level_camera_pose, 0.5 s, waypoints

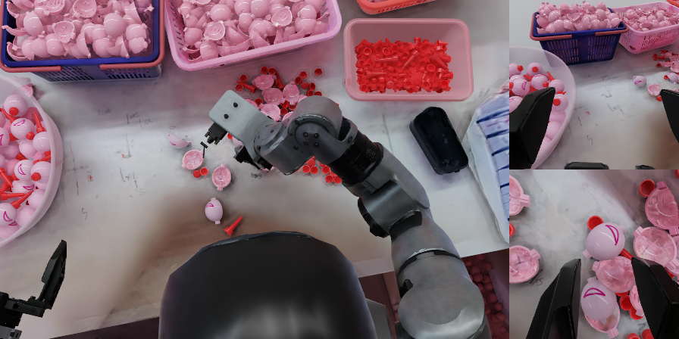R -8 689 159, -29 92 26, 64 -2 77, 36. L -273 536 0, 22 28 94, 98 -2 -22, 82. Camera 725, 0 99 16, 100 0 0
R498672290471592526564498577036 L432634250522528594598498478082

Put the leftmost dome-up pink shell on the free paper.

R498672289470591528567499574035
